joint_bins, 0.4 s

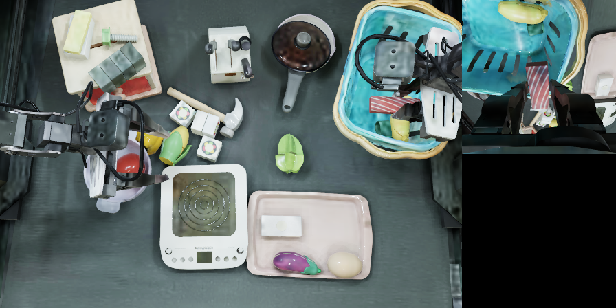R joints -28 -37 44 7 66 -22, 82 -260 178, 4 29 -96, -99 12 -1, 25. L joints 0 -21 58 -1 -5 -1, 2 105 144, 0 -84 -55, 100 1 -2, 61. Camera -157 -12 851, 23 1 -97, 2 -100 -1

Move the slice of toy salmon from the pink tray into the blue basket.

82 138 127 135 125 97 76 128 128 128 128 128 128 255
